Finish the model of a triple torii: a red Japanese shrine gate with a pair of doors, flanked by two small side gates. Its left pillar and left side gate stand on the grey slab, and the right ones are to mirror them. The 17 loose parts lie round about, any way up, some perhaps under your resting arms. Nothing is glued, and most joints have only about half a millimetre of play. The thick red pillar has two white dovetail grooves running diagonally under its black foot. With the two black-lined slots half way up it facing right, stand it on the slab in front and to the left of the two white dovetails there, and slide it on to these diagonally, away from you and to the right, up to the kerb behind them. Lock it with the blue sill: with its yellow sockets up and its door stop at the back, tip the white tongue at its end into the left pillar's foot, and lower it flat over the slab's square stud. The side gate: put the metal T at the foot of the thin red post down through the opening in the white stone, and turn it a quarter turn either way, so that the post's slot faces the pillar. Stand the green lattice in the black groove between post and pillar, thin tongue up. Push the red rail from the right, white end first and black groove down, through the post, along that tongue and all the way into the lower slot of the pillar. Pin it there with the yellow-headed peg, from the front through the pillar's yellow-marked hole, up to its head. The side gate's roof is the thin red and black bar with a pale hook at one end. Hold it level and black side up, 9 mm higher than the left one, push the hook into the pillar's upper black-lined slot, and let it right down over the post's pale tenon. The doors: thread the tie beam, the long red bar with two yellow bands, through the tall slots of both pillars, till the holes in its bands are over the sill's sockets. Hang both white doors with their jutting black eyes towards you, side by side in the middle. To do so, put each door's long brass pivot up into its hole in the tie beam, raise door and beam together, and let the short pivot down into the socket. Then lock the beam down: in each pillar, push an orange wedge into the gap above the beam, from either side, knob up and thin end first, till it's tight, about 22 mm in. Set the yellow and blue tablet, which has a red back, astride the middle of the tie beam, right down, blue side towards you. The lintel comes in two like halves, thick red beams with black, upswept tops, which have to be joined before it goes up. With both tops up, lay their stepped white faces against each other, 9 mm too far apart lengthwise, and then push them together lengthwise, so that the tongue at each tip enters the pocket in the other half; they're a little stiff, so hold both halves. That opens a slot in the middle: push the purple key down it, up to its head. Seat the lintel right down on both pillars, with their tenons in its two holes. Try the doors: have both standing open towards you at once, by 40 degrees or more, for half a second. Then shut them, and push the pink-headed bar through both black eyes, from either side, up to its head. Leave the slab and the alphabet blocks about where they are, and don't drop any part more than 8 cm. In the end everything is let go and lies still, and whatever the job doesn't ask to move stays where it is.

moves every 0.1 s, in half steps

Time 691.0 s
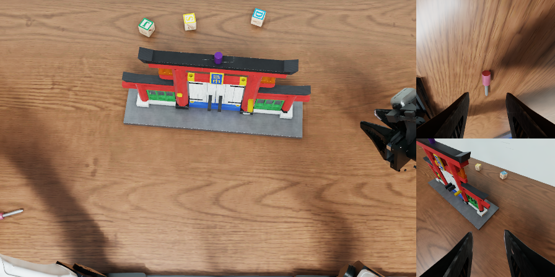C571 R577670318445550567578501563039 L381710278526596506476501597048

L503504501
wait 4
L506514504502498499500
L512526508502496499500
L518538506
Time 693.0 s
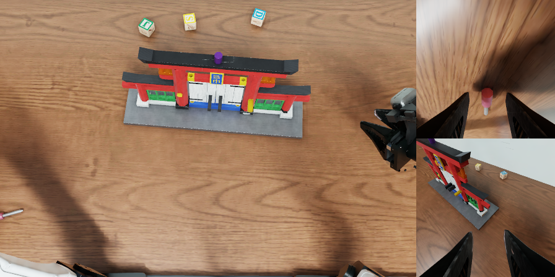C571 R577670318445550567578501563039 L382720278525597506472501596048

L519510505
L519510505
L519510505
L517506504
L511504504
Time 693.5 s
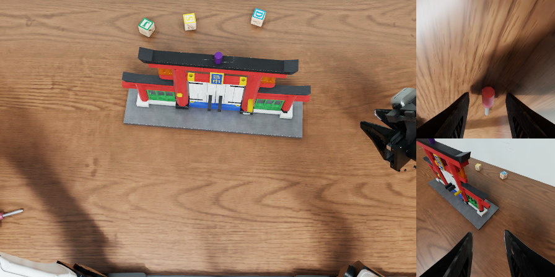C571 R577670318445550567578501563039 L384721279527596507472501596048

L503500503
hold
hold
hold
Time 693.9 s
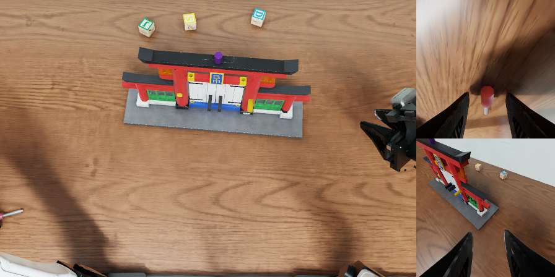C571 R577670318445550567578501563039 L385721279528596507472501596048

L500500500498500501465
L500500500498500501465
L499500498500500500483
hold
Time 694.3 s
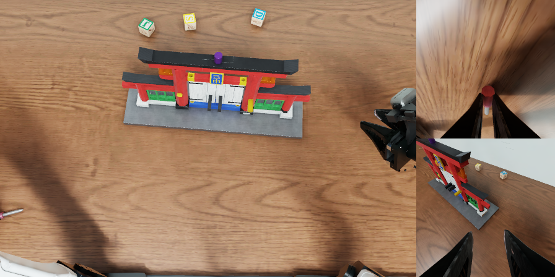C571 R577670318445550567578501563039 L385721279528596507472501596014

hold
hold
L499500498500500500492
L499500498500500500492
L500500500500500500493
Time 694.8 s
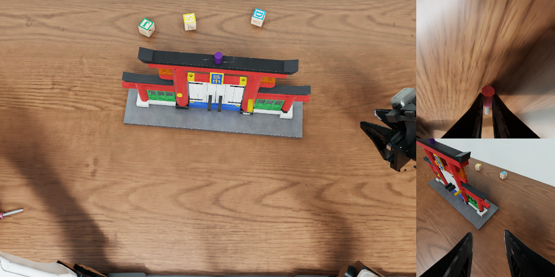C571 R577670318445550567578501563039 L385721279528596507472501596013

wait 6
L502482499
L503464501
L522444515505502502490
L527426532514504507490
L543430549523506512490
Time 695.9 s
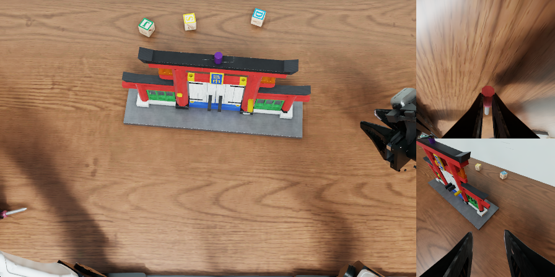C571 R577670318445550567578501563039 L390716280530595507475500597013

L562452554524506509490
L576472555524504505490
L552480541518500501490
L552478541518500501490
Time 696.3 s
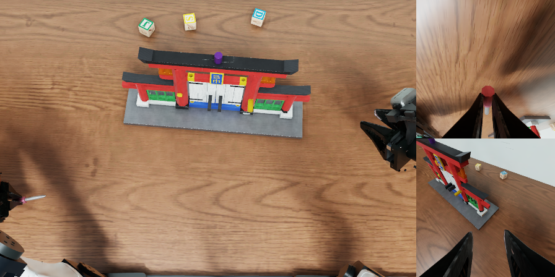C571 R577670318445550567578501563039 L400713287528595514479492597013

L556478545521500504490
L574476551523502503490
L554474540519500503490
L556476539518500501490
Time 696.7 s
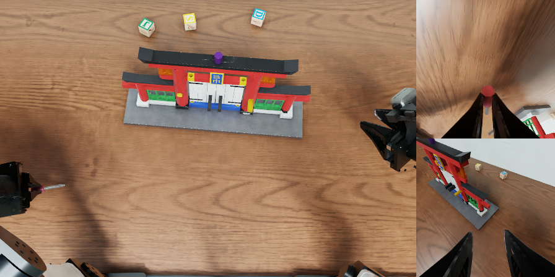C571 R577670318445550567578501563039 L410712293527594521483483597013

L559480542520500500490
L575478548522502499490
L555478537519498498490
L557478537519498498490
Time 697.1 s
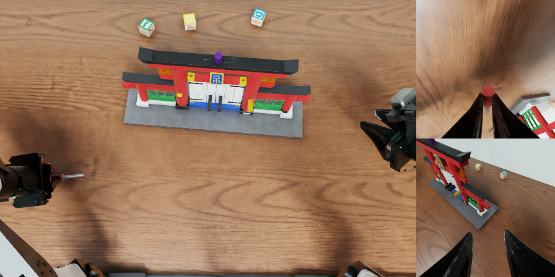C571 R577670318445550567578501563039 L420711299527592528487474596013

L563480540519500498490
L578478545521502498490
L558478534516498497490
L557480532516498497490
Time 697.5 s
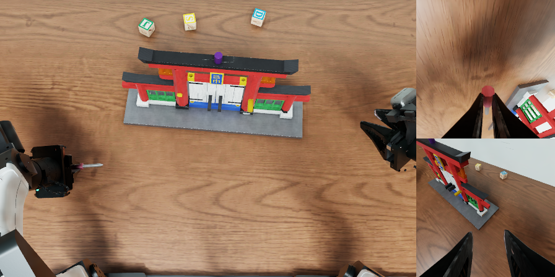C571 R577670318445550567578501563039 L430710305527589536491466593013

L562480539517498499490
L575480544519502498490
L552482530512498497490
L549484527513496499490
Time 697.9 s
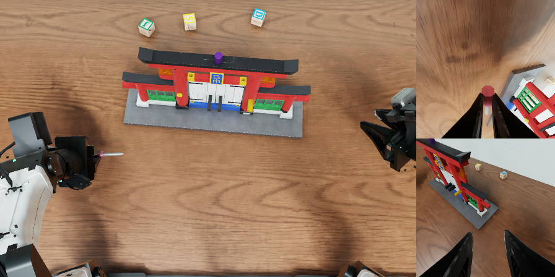C571 R577670318445550567578501563039 L441709312529586542495458590013

L554484534515496500490
L569480540518500501490
L547484528512496502490
L545486529512496502490
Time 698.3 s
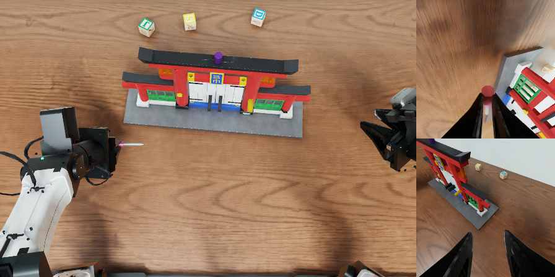C571 R577670318445550567578501563039 L452707318531582548498450587013

L550486535514496503490
L565484540519498503490
L543494525510496502490
L541500524507494501490
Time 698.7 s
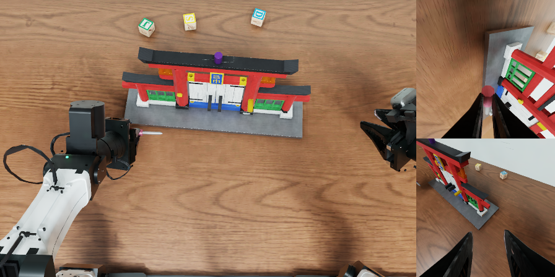C571 R577670318445550567578501563039 L463705324533577555501442581013

L549500533510496502490
L565494540514500503490
L541494530510496502490
L540486537512496503490
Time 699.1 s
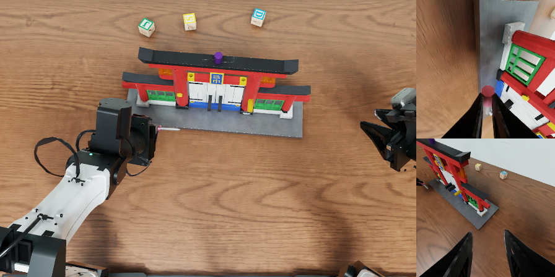C571 R577670318445550567578501563039 L472707327534575557504438579013

L545478548517496504490
L545476548517498504490
L536472550516496502490
L530472550515496500490
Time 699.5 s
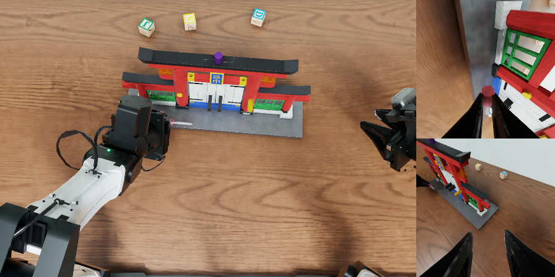C571 R577670318445550567578501563039 L479707331534573560507435575013

L529472546515496500490
L523474544513496501490
L517476540511496500490
L515476541511496500490
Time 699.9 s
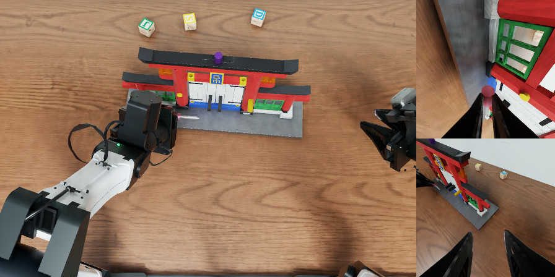C571 R577670318445550567578501563039 L482708335534571561507433574013

L514476538511496500490
L515476535510496498490
L515478535508496499490
L516478537508496499490
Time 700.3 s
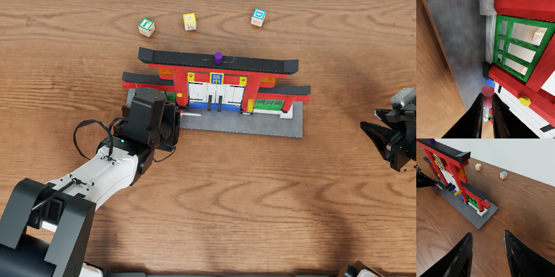C571 R577670318445550567578501563039 L484709337533571562507433574013

L512476534510498498490
L508476529510498498490
L507474525508498499490
L506474524508498499490
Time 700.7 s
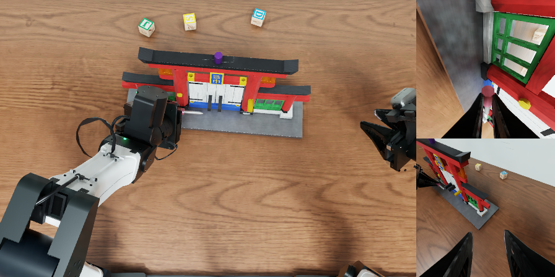C571 R577670318445550567578501563039 L485709338534571562507432573013

L506474524508496499490
L505476522508496499490
L505480517506498499490
L504488509
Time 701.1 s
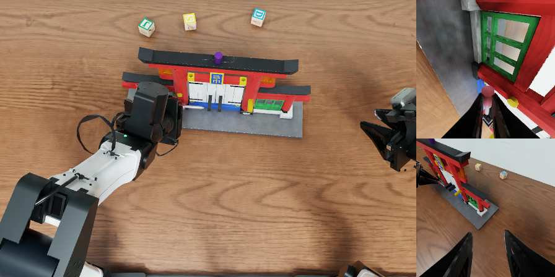C571 R577670318445550567578501563039 L485706340533569564506430571013

L502494506
hold
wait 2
L504498500
L508498499
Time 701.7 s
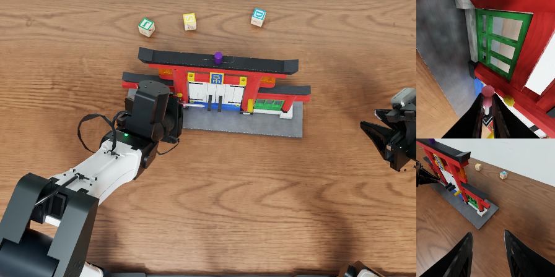C571 R577670318445550567578501563039 L486705341533568565506430571013

L511500500
L510502498
L508502499
L506502498
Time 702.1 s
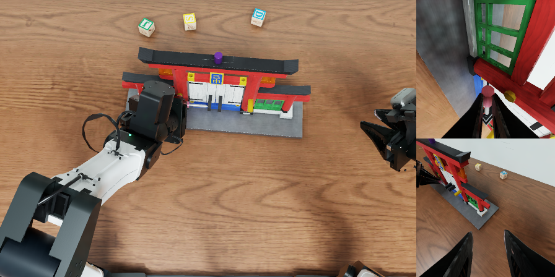C571 R577670318445550567578501563039 L488705341534568565506430571013

hold
hold
hold
hold
L504500500500500500509
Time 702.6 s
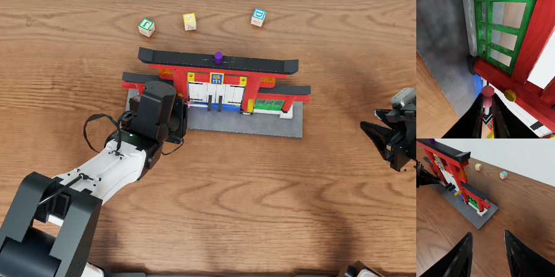C571 R577670318445550567578501563039 L488705341533568565506430571013

L508500499
L513500499
L514500498
L511500500
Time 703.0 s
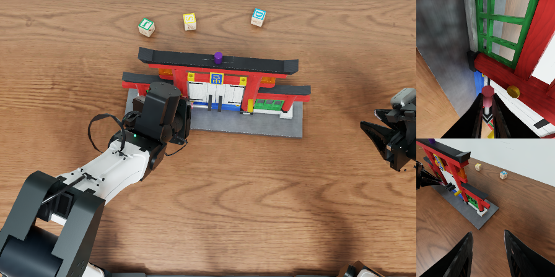C571 R577670318445550567578501563039 L490706340534568565506430571014

L504500500
hold
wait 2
L504498500
L511498500
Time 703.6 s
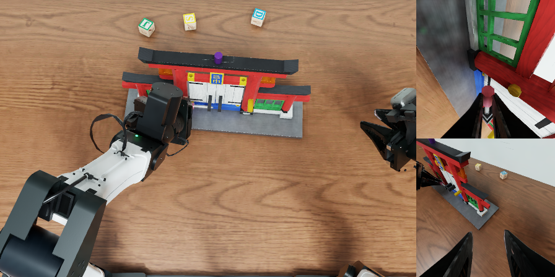C571 R577670318445550567578501563039 L491706340533568565506430571014

L517498499
L519498498
L519500498
L517500499
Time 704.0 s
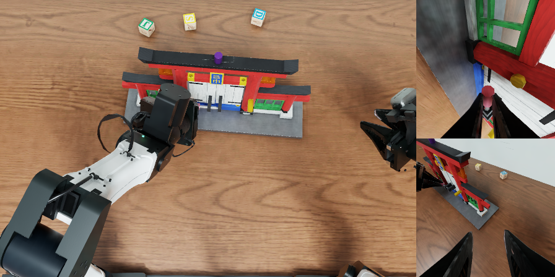C571 R577670318445550567578501563039 L494706340534568565506430571014

L511500500
L509500501
L512498502
L513498501
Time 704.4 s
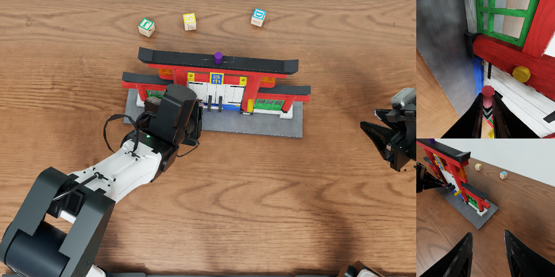C571 R577670318445550567578501563039 L496706340534568565506430571014

L513498501
L513500501
L511500500
L506500499
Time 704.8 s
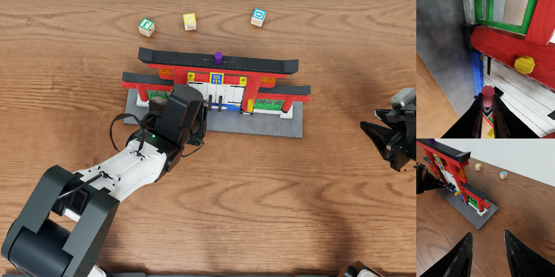C571 R577670318445550567578501563039 L498706340534568565506429570014

hold
hold
hold
L502500499500500500516
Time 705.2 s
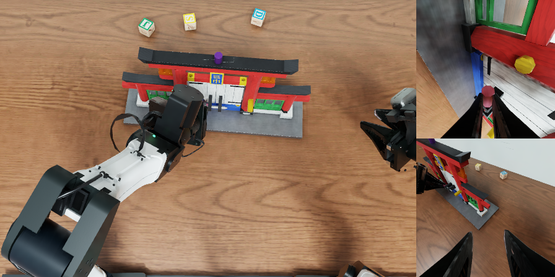C571 R577670318445550567578501563039 L498706340533568565506429571017

L502500499500500500516
L500500500500500500508
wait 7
L494494492
L493486483
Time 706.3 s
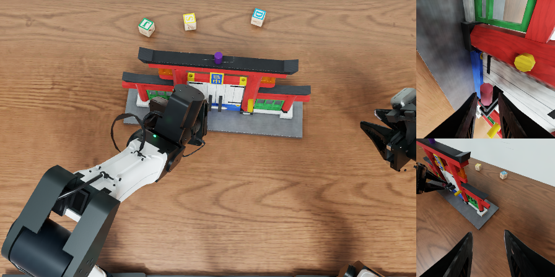C571 R577670318445550567578501563039 L499706339533569565506430571029

L491478478
L489466474
L513448464515500500500
L535444450523502503500
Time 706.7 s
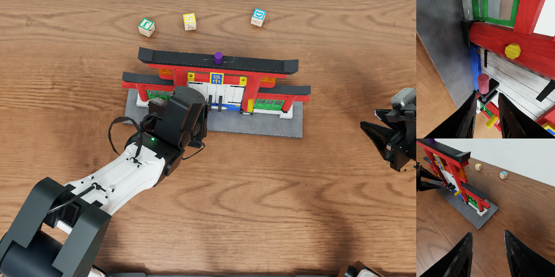C571 R577670318445550567578501563039 L500701336533567567507428569029

L558458451528502505471
L560472463532498504471
L550488470529494507492
L542514471525494509500
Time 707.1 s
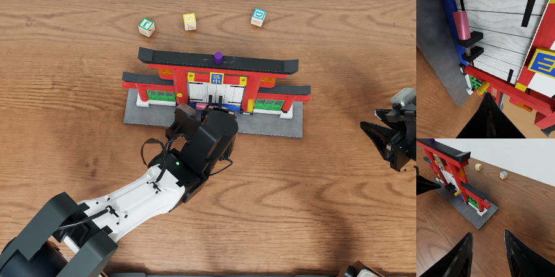C571 R577670318445550567578501563039 L515693331538552577508415553000

L534538477521492513500
L525550478515492515500
L516544480513494514500
L509532490512494512500
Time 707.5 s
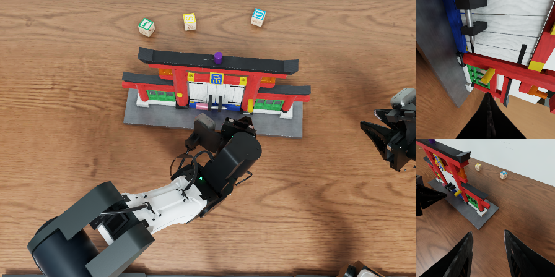C571 R577670318445550567578501563039 L523696329535544582508411544000

L503528497510496513500
L502528499507498512500
L504520500508500509500
L504512505506500508500
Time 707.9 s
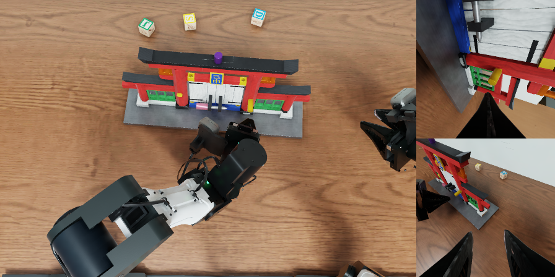C571 R577670318445550567578501563039 L525700329533542585510409541000

L501508508506500508500
L504502514505500507500
L505498517506502504500
L504496514
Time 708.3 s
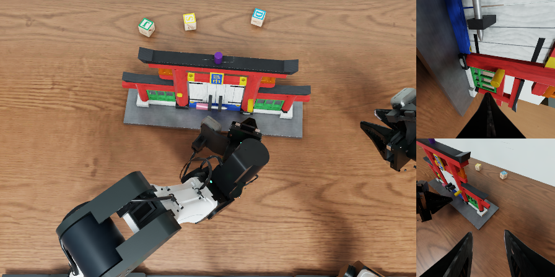C571 R577670318445550567578501563039 L526701330532541585511409540000

L501498508
L499498507
L498498505
L498498505
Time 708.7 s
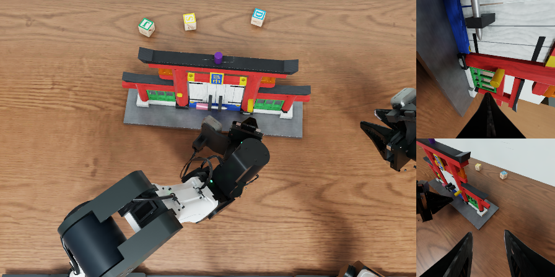C571 R577670318445550567578501563039 L526701331532541585512409539000

L498498505
L498500505
hold
hold
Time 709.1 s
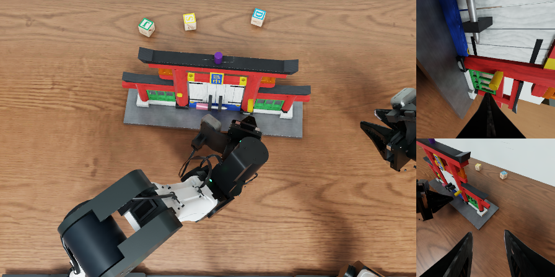C571 R577670318445550567578501563039 L525701331532540586513409538000

hold
hold
hold
hold
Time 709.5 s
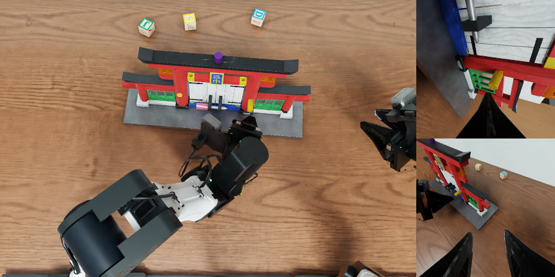C571 R577670318445550567578501563039 L526701331532540586513409538000

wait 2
L499500503
L501500506
L501498508
L501498508
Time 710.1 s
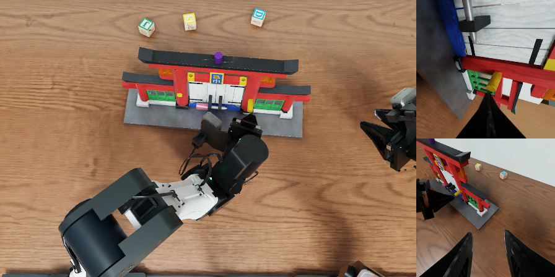C571 R577670318445550567578501563039 L526701332532540586512408538000

L501500508
L501502508
L501504508
L501504506
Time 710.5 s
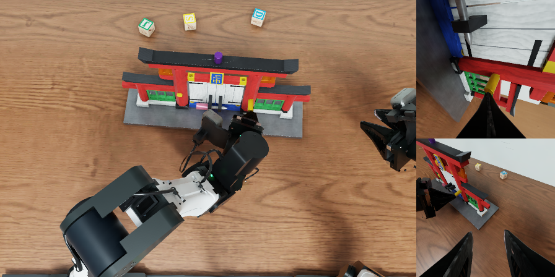C571 R577670318445550567578501563039 L526701334533540586512408538000

L500502504
L497502503
L497502503
L497502503
L497502503
L497502503
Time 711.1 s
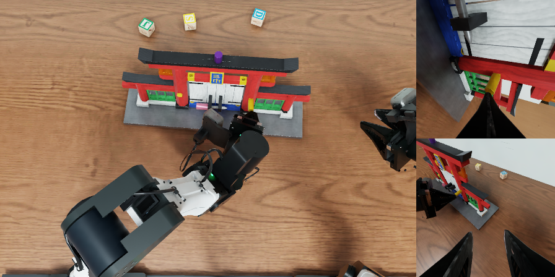C571 R577670318445550567578501563039 L527701334533540585513408538000

L496502502
L496502502
L496502502
L496500502
L496500502
L496500502
L496500502
L496500502
L497498488
L497498473
L491494458499500503500
